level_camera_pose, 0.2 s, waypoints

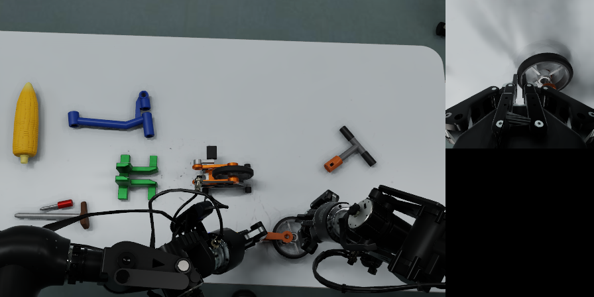R 167 1011 158, -30 94 17, -47 1 -88, 10. L 76 991 127, 57 76 31, 67 -65 35, 0. Camera 1044, 0 95 30, 100 0 0
R542753290470594517453501412010 L519748282557576531567435535000

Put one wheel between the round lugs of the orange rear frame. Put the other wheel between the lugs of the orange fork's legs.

R540753289469594517453501411000 L519748281557577530568436536000
